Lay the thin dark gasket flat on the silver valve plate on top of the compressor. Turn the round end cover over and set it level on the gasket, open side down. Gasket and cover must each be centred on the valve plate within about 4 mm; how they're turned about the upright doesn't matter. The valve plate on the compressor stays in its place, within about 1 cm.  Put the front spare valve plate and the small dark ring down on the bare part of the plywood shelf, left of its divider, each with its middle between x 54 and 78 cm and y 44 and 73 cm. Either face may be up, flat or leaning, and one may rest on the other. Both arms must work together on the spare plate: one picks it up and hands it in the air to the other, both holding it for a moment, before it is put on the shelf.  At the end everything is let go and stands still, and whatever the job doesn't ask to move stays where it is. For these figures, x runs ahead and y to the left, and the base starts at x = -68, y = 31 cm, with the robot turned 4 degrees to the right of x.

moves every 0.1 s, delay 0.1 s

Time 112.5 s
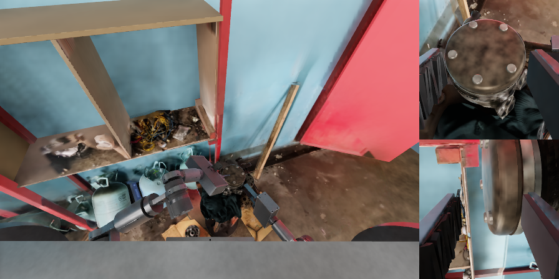C550 R541695341450513585506599489034e641662228 L513667346558568544560500420046e410659278 E500550

L473470478501502498500
L485483488
L497496497e498500504
hold
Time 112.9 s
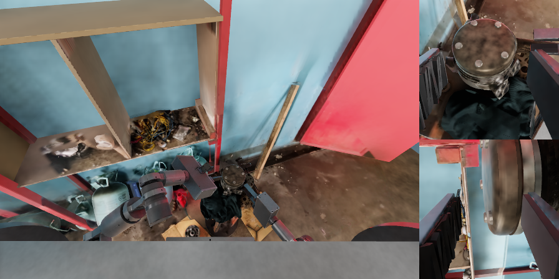C550 R541695341450513585506599489034e641662228 L505657339561566544558500419046e406660277 E500550

hold
hold
hold
L501506504e499500502
L504521513500500501500e495501502
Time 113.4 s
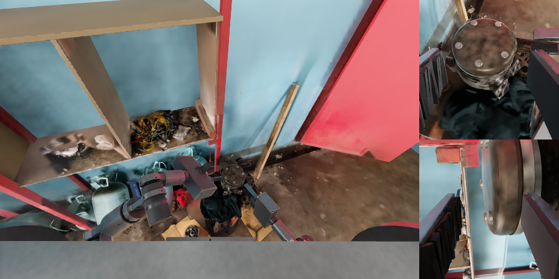C550 R541695341450513585506599489034e641662228 L505658339561566544558500419046e405661278 E500550

L504541524499499502500e491503501
L501559533499497502500e486504501
L494573537499497502500e482505500
L486580537498497503500e482505500
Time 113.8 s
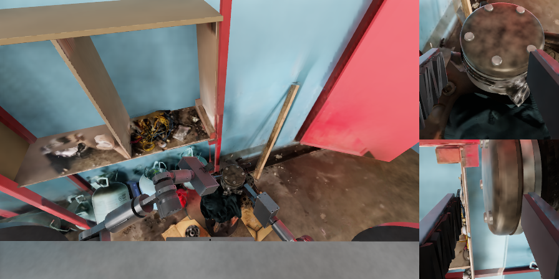C550 R541695341450513585506599489034e641662228 L506677351559567545560500420046e401662278 E500550

L479580534498496503500e483504500
L475572528498496502500e483504500
L475557519498497501500e486503499
L483535511e491502499
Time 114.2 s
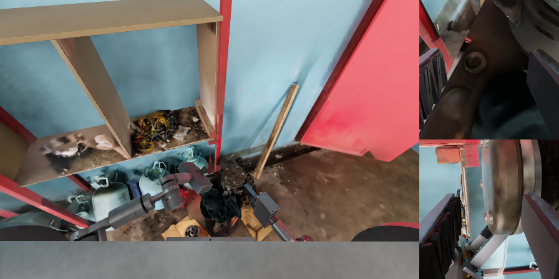C550 R541695341450513585506599489034e641662228 L498708364555570546564500423046e394663278 E500550

L493514504e497501500
L498502501
hold
hold
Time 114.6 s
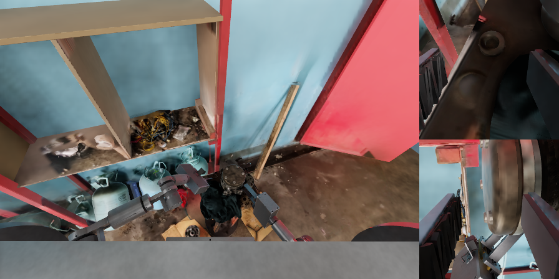C550 R541695341450513585506599489034e641662228 L495714366554571546565500424046e393664278 E500550

hold
L503504502e504499501
L510512509e513497505
L518520515e523494509
L522525517e528491512
L522524515e528490512
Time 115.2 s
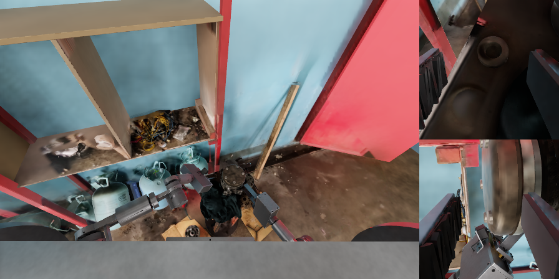C550 R541695341450513585506599489034e641662228 L499720369554571546565500424046e397662280 E500550

L518520511e525490510
L512512506e516493506
L505504502e506497503
hold
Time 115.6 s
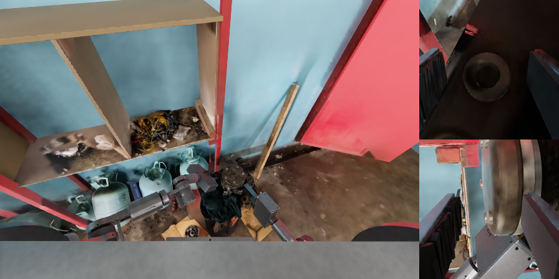C550 R541695341450513585506599489034e641662228 L506728374554571546565500424046e407659284 E500550

hold
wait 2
L501500501e503500499
Le506499497
L502500501e506499496
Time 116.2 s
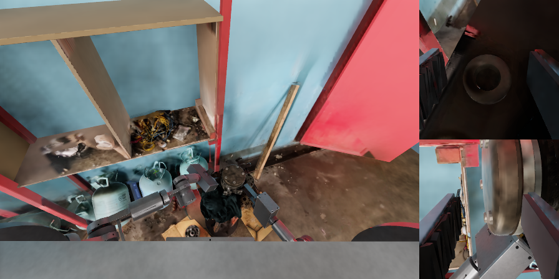C550 R541695341450513585506599489034e641662228 L507728374554571546565500424046e408658284 E500550

Le504499498
hold
hold
hold
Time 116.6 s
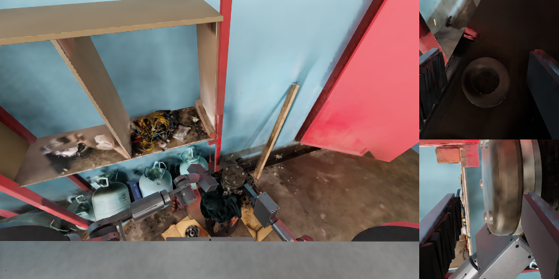C550 R541695341450513585506599489034e641662228 L507728374554571546565499424046e409658284 E500550

hold
hold
hold
L500500500500500500472
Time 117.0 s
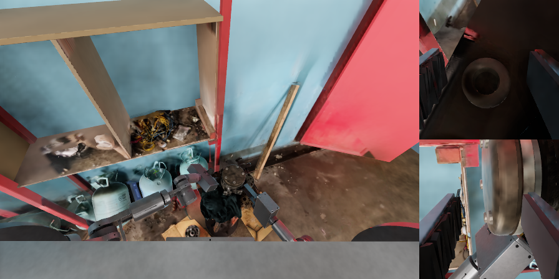C550 R541695341450513585506599489034e641662228 L507728374554571546565500424046e409658283 E500550

L500500500500500500472
L500500500500500500490
L500500500500500500493
L500500500500500500493
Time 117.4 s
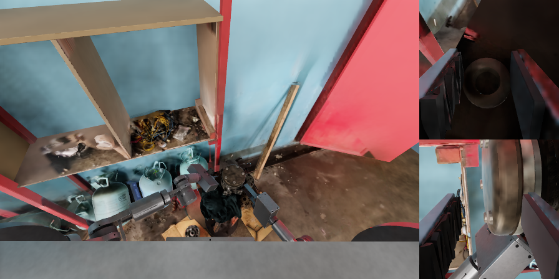C550 R541695341450513585506599489034e641662228 L507728374554571546565500424026e409659282 E500550

L500500500500500500493
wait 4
L489481496501497500490
L479462492502494500490
L467464490502489499490
L458469491503484499490
L455472490504483499490e482510462
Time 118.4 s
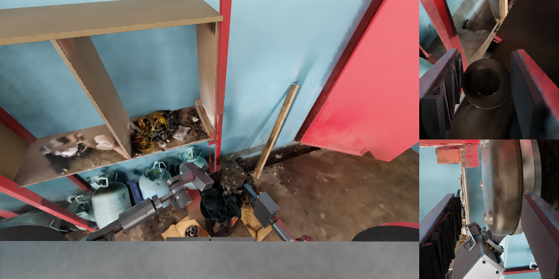C550 R541695341450513585506599489034e641662228 L496714372548569555574502433026e403662272 E500550

L456471489504483498490e482507465
L456471490504483499490
L456471490503483499490
L456470490503483498490
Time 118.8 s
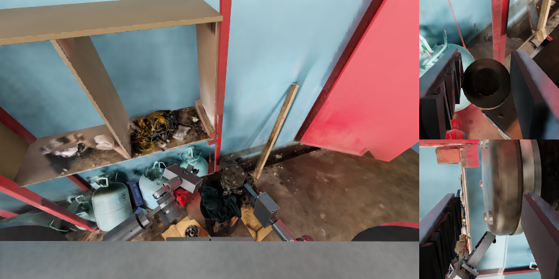C550 R541695341450513585506599489034e641662228 L476701368532564570589505455026e398665256 E500550

L456470490504483498490e490500476
L457471490504484499490e489500481
L456470490504484499490
L456470490504483498490
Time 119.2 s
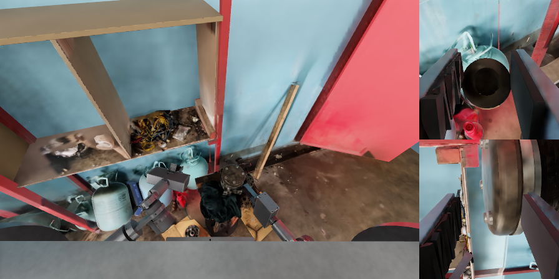C550 R541695341450513585506599489034e641662228 L457687364514559579598505479026e396665245 E500550

L457471490503483499490e496499489
L457471490503483499490e494500495
L457469492505484499490
L457469491504484499490
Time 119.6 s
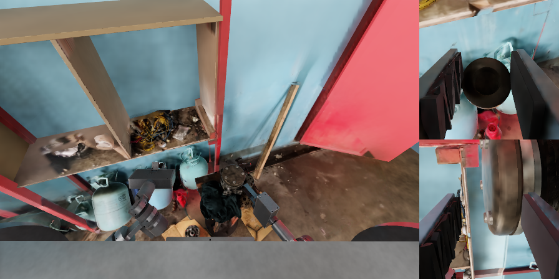C550 R541695341450513585506599489034e641662228 L437674360493554584600504505026e395664240 E500550

L456470490504483498490
L456470491504483498490e500501505
L456470491504483499490e498503512
L477481496503491499490
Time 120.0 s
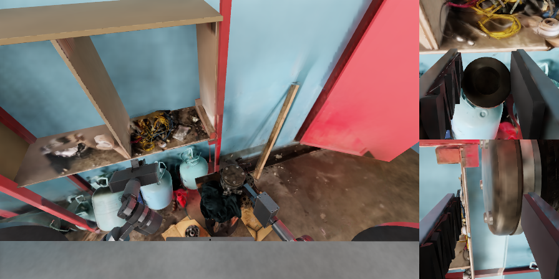C550 R541695341450513585506599489034e641662228 L420662356475550583596501528026e396663238 E500550

L496496500
hold
hold
hold
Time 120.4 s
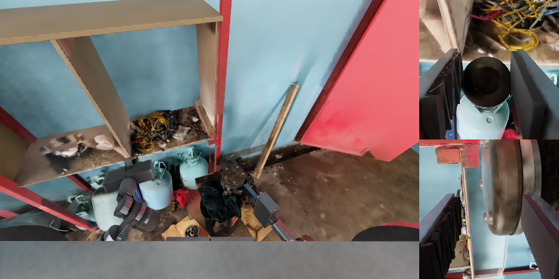C550 R541695341450513585506599489034e641662228 L414658355469548582593500535026e396664240 E500550

L492505503499499500490e497501503
L471519511495496501490e488505510
L444532519491494501490e476508520
L421537525490491499490e464510526
L406534526490489498490e458509531
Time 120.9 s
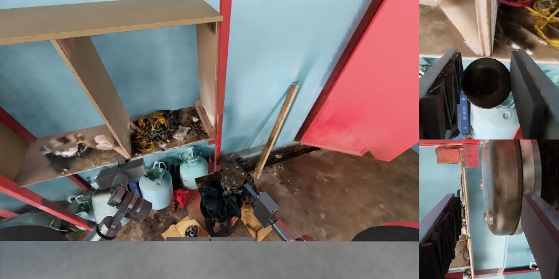C550 R541695341450513585506599489034e641662228 L397668361464556574591504542026e389666245 E500550

L400526525491488496490e456506533
L404516521493488494490e457503532
L415506516496489493490e461500527
L435499511498492494490e470499520
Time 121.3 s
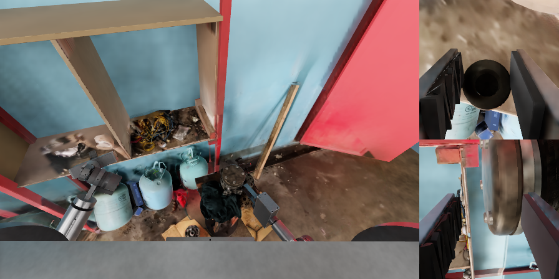C550 R541695341450513585506599489034e641662228 L357679370458568560583503556026e372668258 E500550

L461497506499495497490e482499512
L485498502e493499504
L497500501
hold
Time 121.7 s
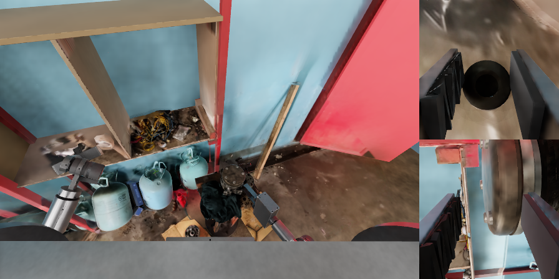C550 R541695341450513585506599489034e641662228 L343678372457571556579501561026e364667262 E500550

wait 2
L500507500e496500495
L500519500e490499488
L500522499e489499487
L500512499e494499493
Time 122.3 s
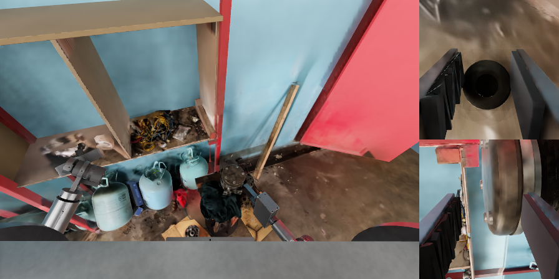C550 R541695341450513585506599489034e641662228 L343683372457571556579500561026e362667261 E500550

L500503499
hold
hold
hold
L500500500500500500514
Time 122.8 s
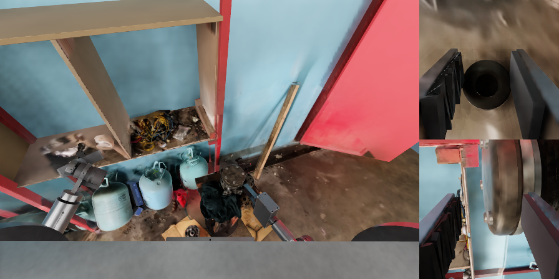C550 R541695341450513585506599489034e641662228 L343685372457571556579500561026e361667259 E500550

L500500500500500500511
hold
hold
hold
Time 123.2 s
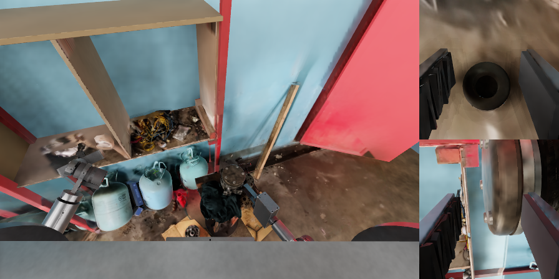C550 R541695341450513585506599489034e641662228 L343685372457571556579500561037e361667259 E500550

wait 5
L505485493503500501500
L510471486505500503500
L517472482508500506500
L521475482511501509500
L523478480511501509500
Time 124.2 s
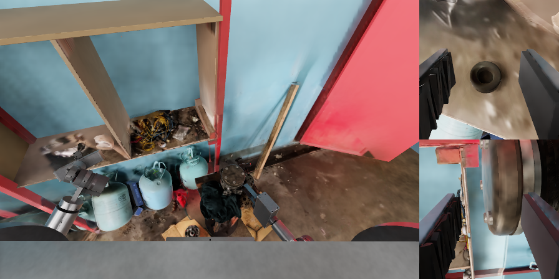C550 R541695341450513585506599489034e641662228 L348673366452561563579500561037e363667253 E500550

L523478480512500509500
L522478480512500509500
L522478480511501509500
L513488489506501505500
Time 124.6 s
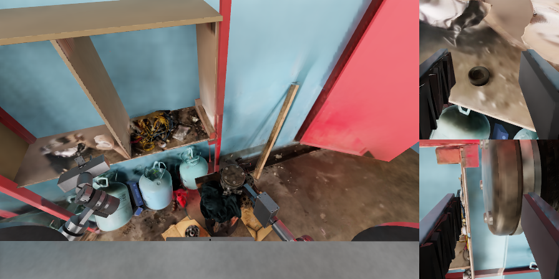C550 R541695341450513585506599489034e641662228 L356664359445544571579500561037e365665240 E500550

L504499497e506499494
Le506500498
hold
hold
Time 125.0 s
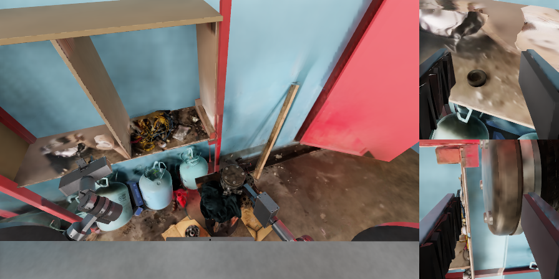C550 R541695341450513585506599489034e641662228 L360661357444537574580500560037e367665236 E500550

hold
R500500500511497480536
R500500500523494461536
R501500500525494457512
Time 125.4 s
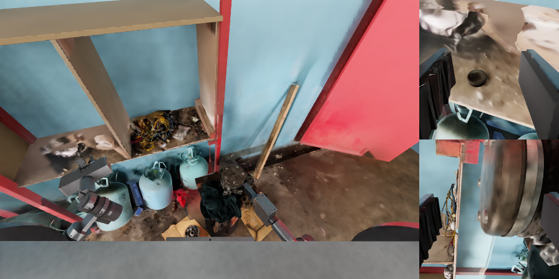C550 R541695341449513585520598496058e640661227 L360661357444537574580500560037e366665236 E500550

R501500500525494457500
R501500500525494458500
R500500500525494458500
R500500500525494457500
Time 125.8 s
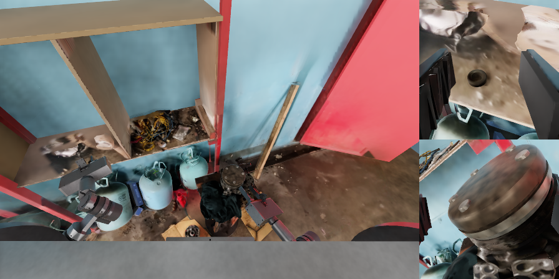C550 R541695341449513585577551538070e636660222 L360661357444537574580500560037e367665236 E500550

R501500500524494457500
R501500500525494457500
R500500500525494457500
R500500500525494457500
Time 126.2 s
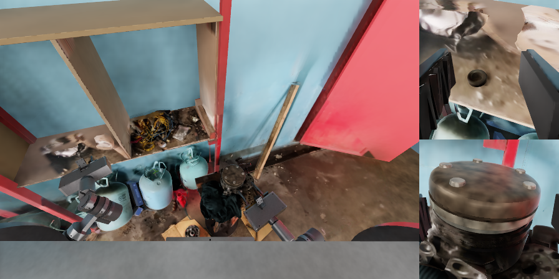C550 R541695341450513585582475552070e631659218 L360661357444537574580500560037e367665236 E500550

R501500501525494457500
R501500501525494457500
R500500500524494457500
R500500500524494457500
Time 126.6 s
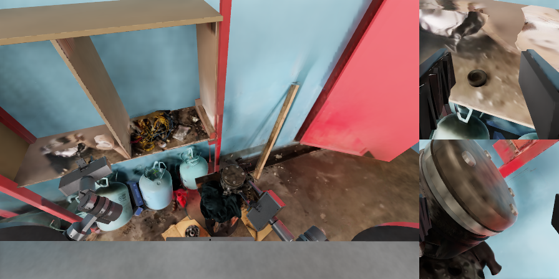C550 R541695341450513585538415535070e627658215 L360661357444537574580500560037e367665236 E500550

R500500500525493457500
R500500500514496476500
R500500500503500496500
hold
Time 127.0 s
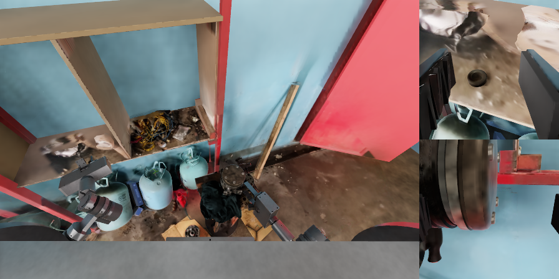C550 R541695341450513585493401511070e624657213 L360661357444537574580500560037e367665236 E500550

hold
hold
hold
R507517489496502498500e499495491
R524555462487507494500e489481469
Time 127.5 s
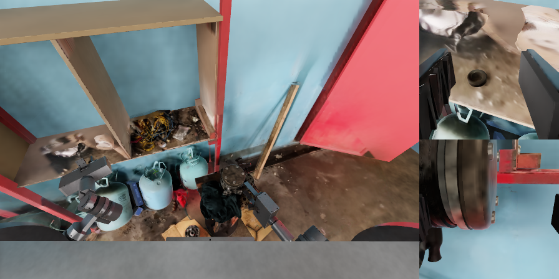C550 R542696340450514586493401512070e622655211 L360661356444537574580500560037e367665236 E500550

R536581436480511491500e480469454
R530565440483509492500e482472463
R513528471492504497500e492487484
R503506494
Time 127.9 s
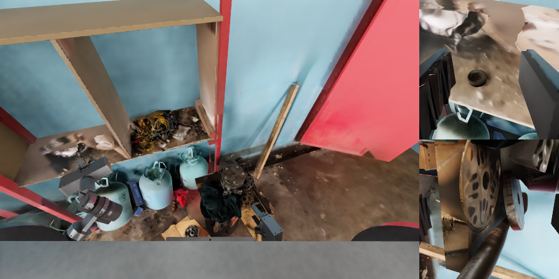C550 R553721320463537585485407534070e617647199 L360661357444537574580500560037e367665236 E500550

hold
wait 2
R496510506e497507509
R489531520e491521530
R486543533e486530546
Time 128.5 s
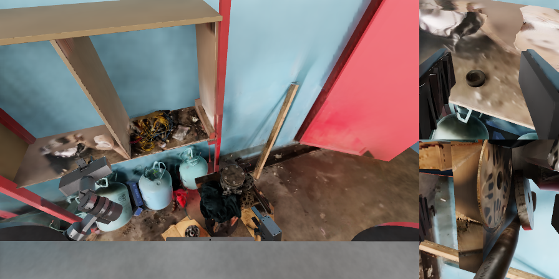C550 R553724320464538585485407535070e616647199 L360661356444537574580500560037e367665236 E500550

R490533530e489523539
R496513514e495510518
R499502503
hold
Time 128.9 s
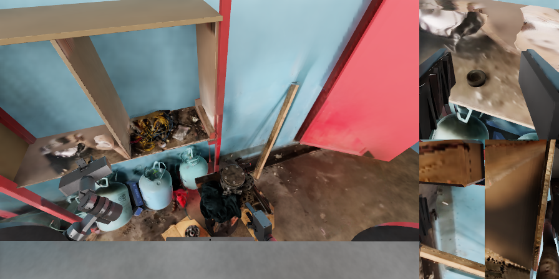C550 R549736330464538585486407535070e612656213 L360661356444537574580500560037e367665236 E500550

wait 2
R500502500e502502502
R500505500e506504506
R500506500e507504506
R500503500e503502504
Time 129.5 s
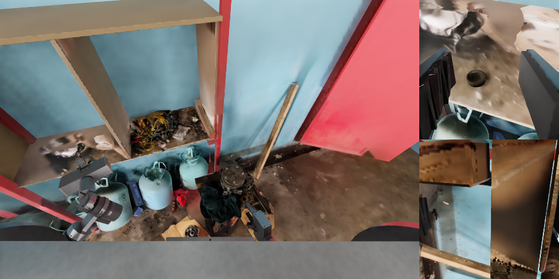C550 R549737330464537585486407535070e613656214 L360661356444537574580500560037e367665236 E500550

hold
hold
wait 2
R501501497e503500500
R503501493e508500498
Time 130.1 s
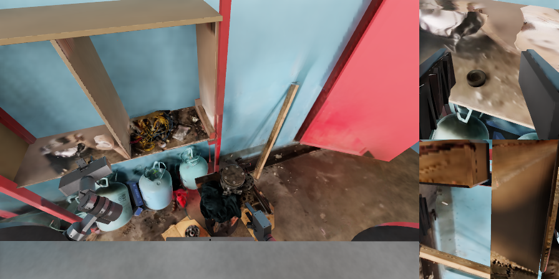C550 R549738330464537585486407534071e614657215 L360661356444537574580500560037e367665236 E500550

R503502492e509500498
R502502495e505500499
R501501498
hold
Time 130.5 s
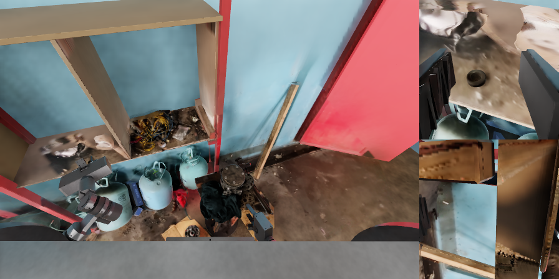C550 R549738328464537585486407534071e616657214 L360661356444537574580500560037e367665236 E500550

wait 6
R499500500501500500500e500501501
R498496500504500502500e500502503
R497491500508499504500e501503505
R497487500511499505500e502504508
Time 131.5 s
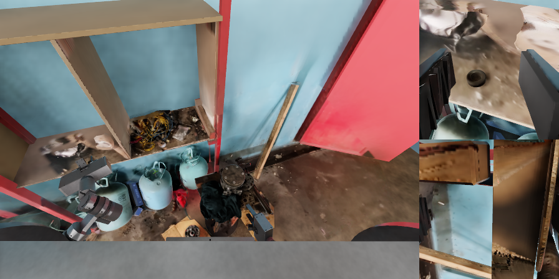C550 R549736328463532587488405530070e617657215 L360661356444537574580500560037e367665236 E500550

R498484499512500505500e503505509
R501482497513500505500e503505509
R503482495513500505500e502505509
R505484495511500505500e502504509
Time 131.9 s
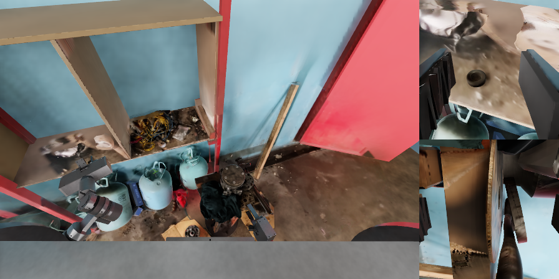C550 R549730327461515591494401513070e618659218 L360661356444537574580500560037e367665236 E500550

R505487495509500504500e502503507
R503492496505500502500e501502504
R501498499e500501501
hold
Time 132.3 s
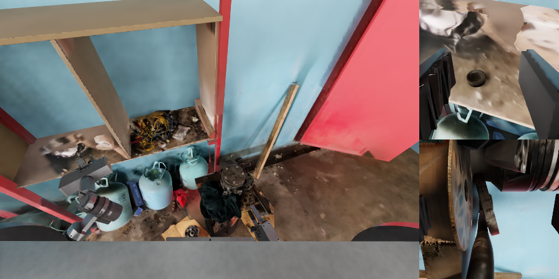C550 R551724325460500592500400500070e618660221 L360661356444537574580500560037e367665236 E500550

hold
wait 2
R500502501499501500500e499500500
R500507505496501498500e500499498
R499512509492501496500e501498496
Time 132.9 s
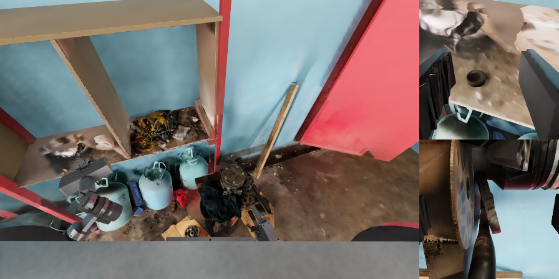C550 R551725326461502592499400502070e618660221 L360661357444537574580500560037e367665236 E500550

R500515511490501495500e502498495
R500516510488500494500e503498495
R500516508487500494500e503497494
R499514504487500495500e502498494
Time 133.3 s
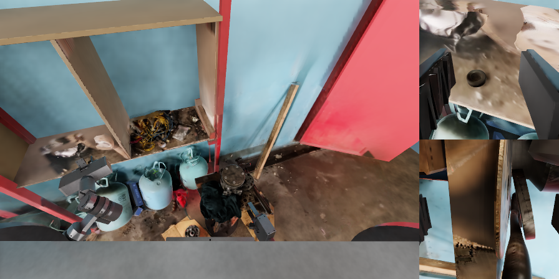C550 R550732330463521590491402519070e619659219 L360661356444537574580500560037e367665236 E500550

R498512502488499496500e502498495
R498508499491499497500e502499497
R499504499495500498500e501499498
Re500500499
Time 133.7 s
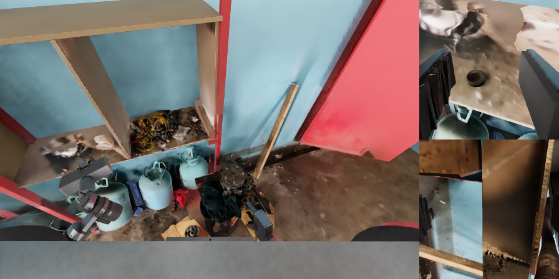C550 R550736331464537586486407534070e620658217 L360661356444537574580500560037e367665236 E500550

hold
hold
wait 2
R500502500e502501502
R500505500e503503505
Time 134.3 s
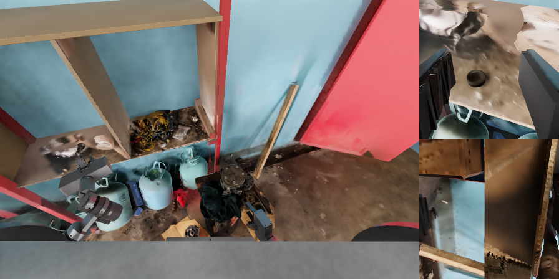C550 R550737331464538585485407535070e620659217 L360661356444537574580500560037e367665236 E500550

R500505500e502503505
R500502501e501501502
hold
hold
